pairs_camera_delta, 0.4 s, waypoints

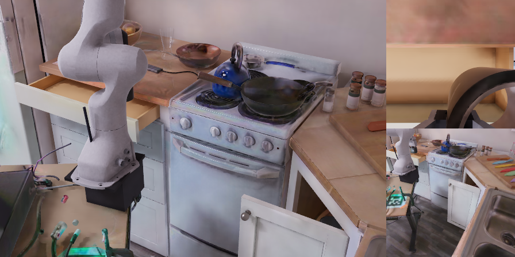R -319 -174 1929, 1 88 48, 85 24 -46, 12. Camera 856, 0 -87 -50

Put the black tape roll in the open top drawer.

position x=+2 y=+54 z=+41 rotation rx=+0.9 ry=-0.4 rz=+0.6 grip=-12
